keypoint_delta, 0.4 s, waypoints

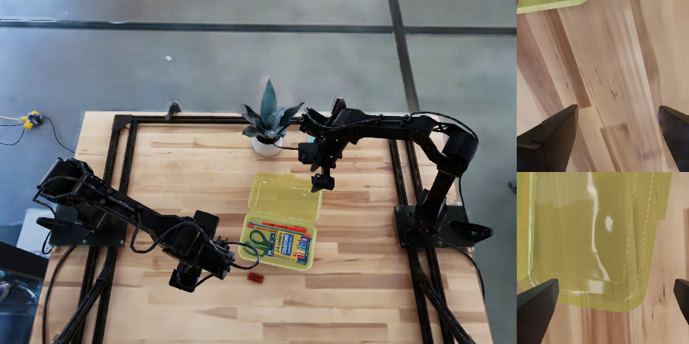R 177 972 428, -26 93 -28, 9 31 95, 79. L -139 925 199, 5 99 13, -31 14 -94, 55. Camera 1046, 1 91 42, 100 -1 0

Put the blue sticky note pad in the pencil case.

R525499525503516516503497530 L500500500501499504499501496
